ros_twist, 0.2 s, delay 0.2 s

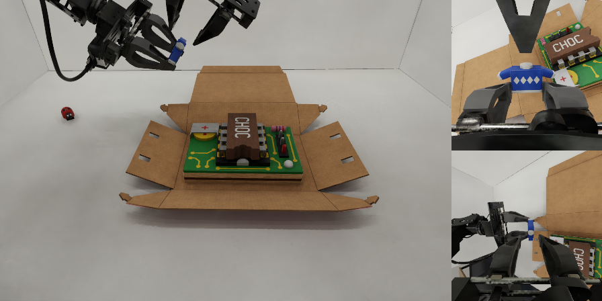R 368 69 212, 39 51 -77, -1 -83 -56, 38. L 395 109 160, 0 -83 -56, -92 22 -33, 37. Camera -110 -3 320, 80 2 -60, 2 -100 -1

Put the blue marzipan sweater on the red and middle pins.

right_twist: {linear: {x: 0.008, y: 0.029, z: -0.036}, angular: {x: -0.03, y: 0.03, z: -0.04}}
right_gripper: {position: 0.037}
left_twist: {linear: {x: -0.008, y: -0.004, z: -0.006}, angular: {x: 0.00, y: 0.02, z: -0.02}}
left_gripper: {position: 0.020}
